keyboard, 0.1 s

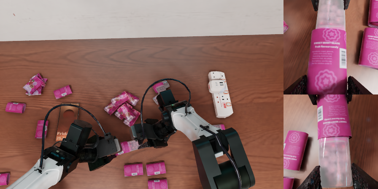R -2 852 199, -67 70 -25, -31 4 95, 35. L -105 850 169, 59 78 19, 31 -1 -95, 42. Camera 920, 0 91 42, 100 0 0

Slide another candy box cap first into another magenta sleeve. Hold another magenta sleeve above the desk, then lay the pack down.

R> x4 L> x5
